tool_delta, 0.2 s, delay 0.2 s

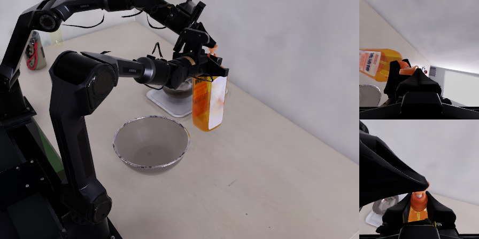R 95 502 889, 56 27 78, 81 0 -58, 34. L 83 444 882, 85 43 -32, 38 -90 -21, 0. Camera 763, 0 63 78, 100 -1 0

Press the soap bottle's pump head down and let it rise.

R499501500500501500466 L501510496500500500500
